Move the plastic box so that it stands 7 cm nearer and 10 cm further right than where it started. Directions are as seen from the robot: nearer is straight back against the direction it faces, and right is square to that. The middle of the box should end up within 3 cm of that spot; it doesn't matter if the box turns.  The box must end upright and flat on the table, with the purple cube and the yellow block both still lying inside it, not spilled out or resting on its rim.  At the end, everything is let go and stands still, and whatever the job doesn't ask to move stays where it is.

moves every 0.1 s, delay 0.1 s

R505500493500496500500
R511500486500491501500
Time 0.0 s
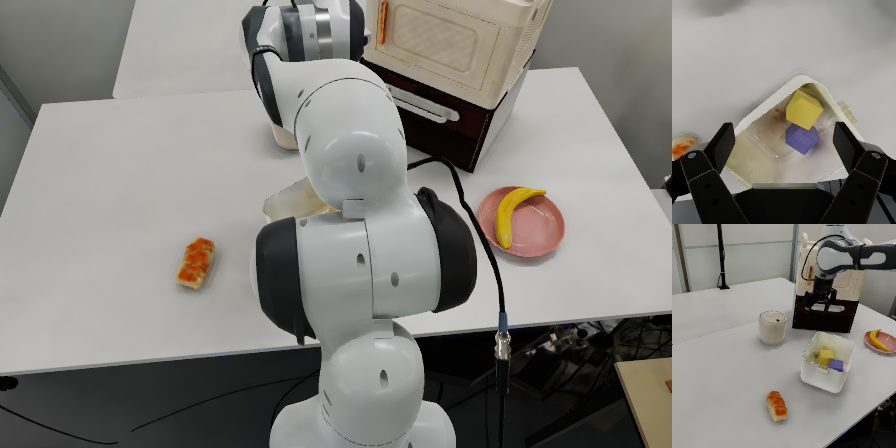C556 R499678424501600502600499492089e511604303

R520502475499484502500
R528501465499479503500
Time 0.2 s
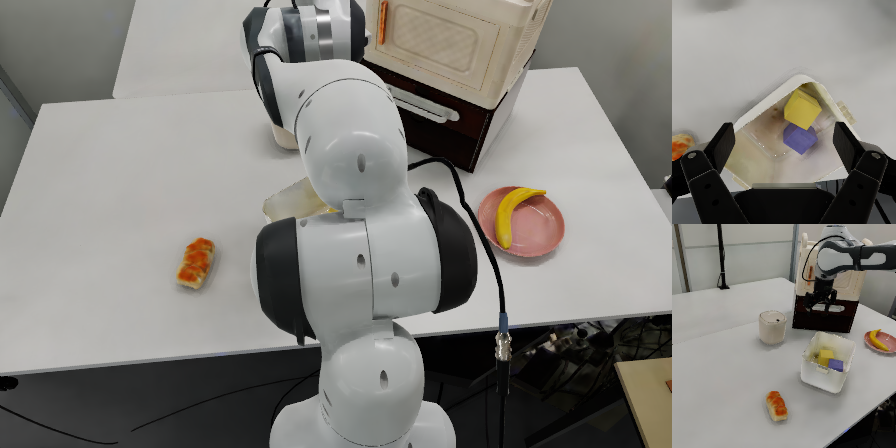C556 R500678423501600501600499496089e511603303

R523499468500483503500
R524501464501481503500
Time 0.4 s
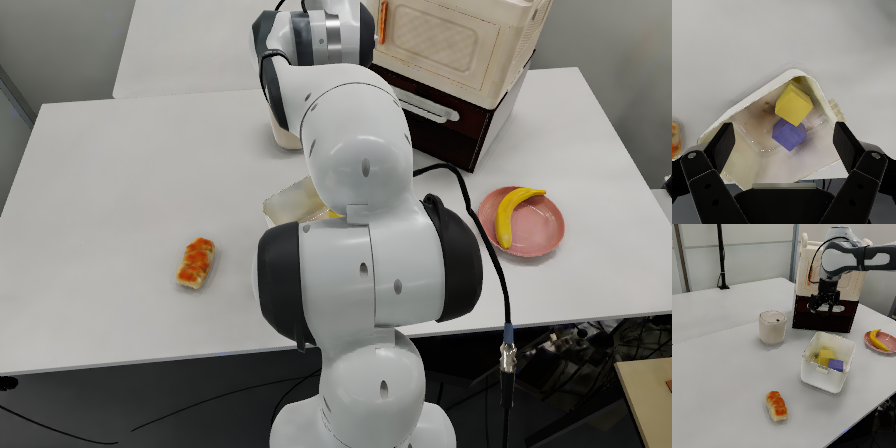C556 R504679420500600499600500506089e512603300

R523504461501479503500
R518505467501482503500
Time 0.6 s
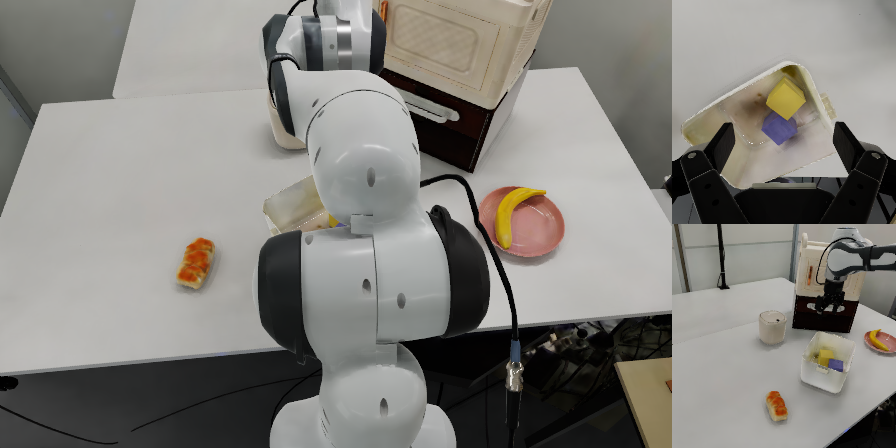C556 R508680416500600499599500514089e513602296

R519510465500481504500
R519513466500480504500
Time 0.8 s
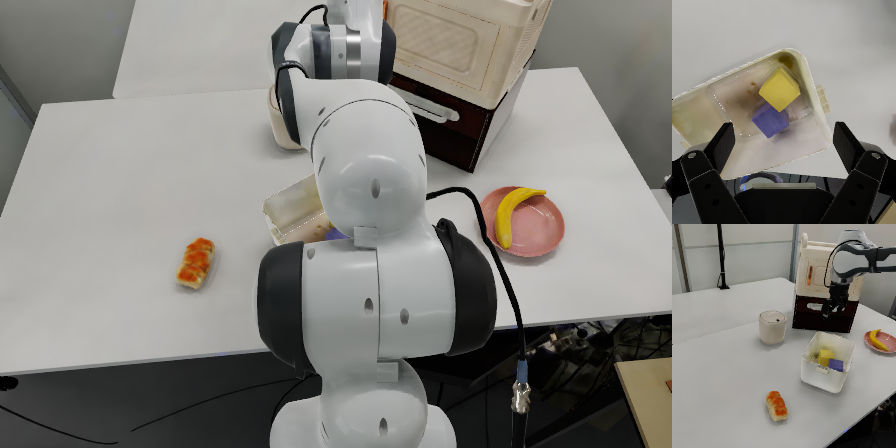C556 R511681412499600498597501523089e513601293

R516512471501482503500
R514515475501483503500
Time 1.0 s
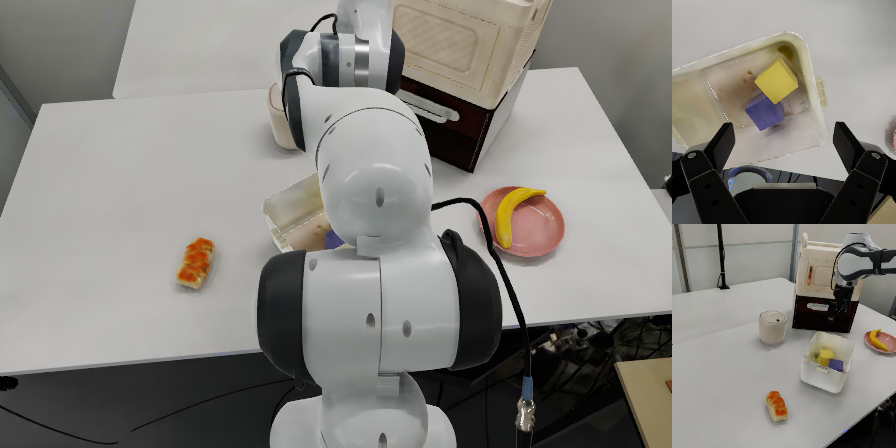C556 R514683408498600497595503532089e514600290

R511516478501484503500
R509516481501485503500
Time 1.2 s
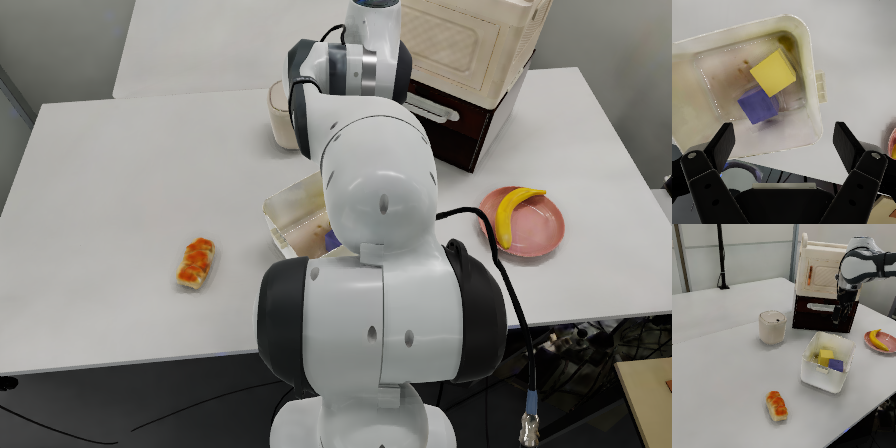C556 R516686405498600496592503540089e514600288

R507514484501487503500
R505510487502490503500
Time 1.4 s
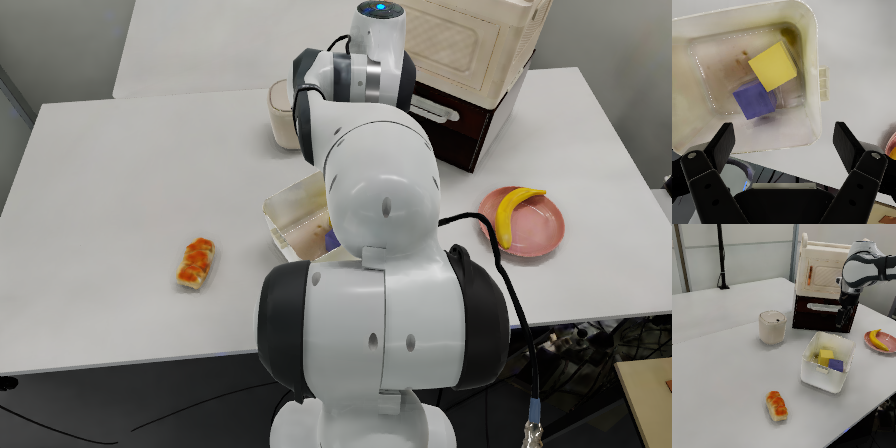C556 R518689403498600495589504546089e514600287

R503507490502492503500
R502505491502493503500
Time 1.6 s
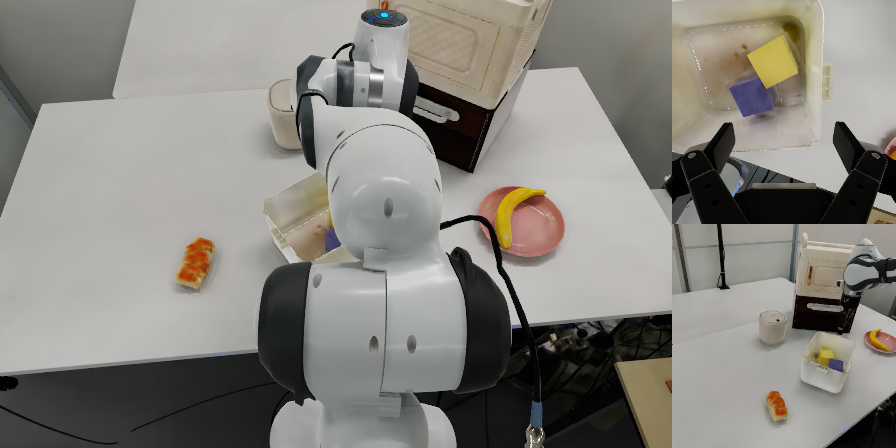C556 R519691401497600495586505550089e514600286

R502505493502493503500
R502505493502494503500
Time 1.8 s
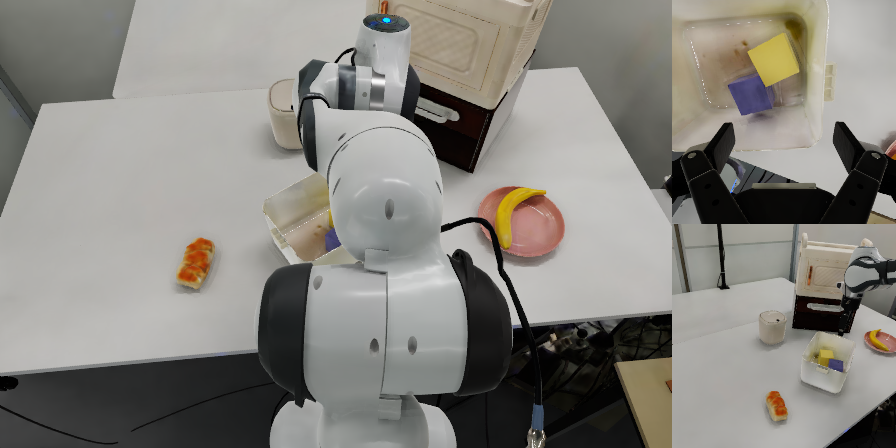C556 R519692401497600495585506553089e514600286

R502506494502494502500
R501505494502494502500
